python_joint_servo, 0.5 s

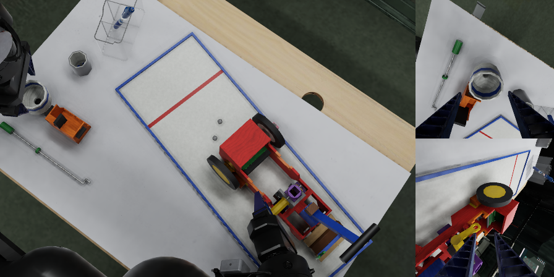R joints -44 -44 92 -104 32 35 -111, 327 8 101, 49 61 -62, 12 66 74, 31. L joints 2 72 -14 -85 75 63 -29, 234 504 93, -1 0 -100, 86 52 -1, 77. Camera 146 -2 1197, 19 14 -97, 59 -81 0
right.servo_j([-0.770, -0.769, 1.610, -1.811, 0.565, 0.610, -1.931])
right.gripper.move(0.031)
left.servo_j([0.041, 1.250, -0.244, -1.478, 1.313, 1.103, -0.502])
left.gripper.move(0.077)

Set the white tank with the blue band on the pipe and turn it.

right.gripper.move(0.032)
left.servo_j([0.001, 1.202, -0.278, -1.415, 1.284, 1.087, -0.477])
left.gripper.move(0.078)
